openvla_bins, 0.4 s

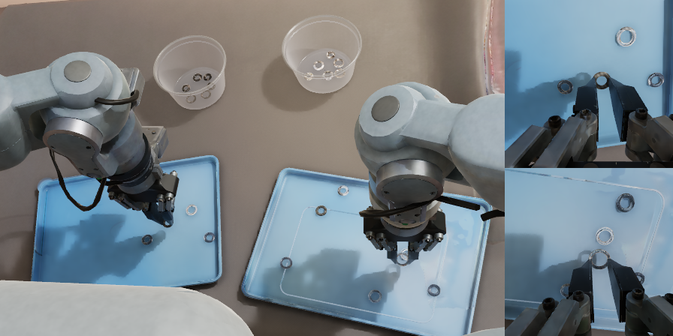R 193 117 864, 17 50 85, 98 1 -20, 15. L -122 74 952, 18 50 85, 98 1 -21, 12. Camera 860, -18 -50 -85

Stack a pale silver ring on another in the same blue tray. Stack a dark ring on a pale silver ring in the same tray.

130 127 130 128 128 128 28 144 122 134 128 128 128 21
